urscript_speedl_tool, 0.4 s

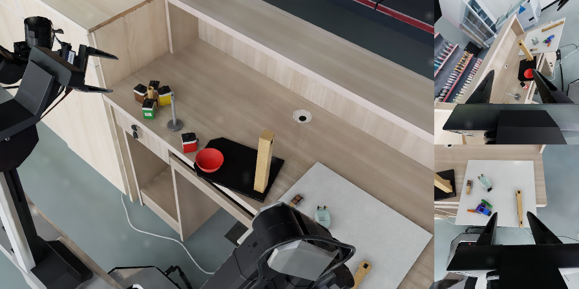R 246 896 416, 51 60 62, 77 0 -63, 57. L -254 675 813, 98 20 -5, -17 62 -77, 73. Camera 1073, 0 75 66, 100 0 0

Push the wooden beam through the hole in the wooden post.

speedl(in_tool([-0.051, 0.031, 0.068, 0.01, -0.10, 0.01]), a=5) # right
rq_move(131) # right
speedl(in_tool([-0.022, 0.008, 0.100, -0.21, 0.21, 0.27]), a=5) # left
rq_move(83) # left
